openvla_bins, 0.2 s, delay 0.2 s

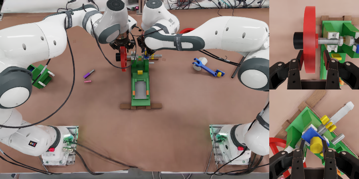R 65 -225 996, -5 40 92, 72 65 -24, 35. L -64 -230 956, 3 28 96, 100 -2 -3, 43. Camera 1042, -3 -33 -94

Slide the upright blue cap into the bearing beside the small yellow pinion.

129 129 128 128 128 128 101 123 120 106 128 128 128 126
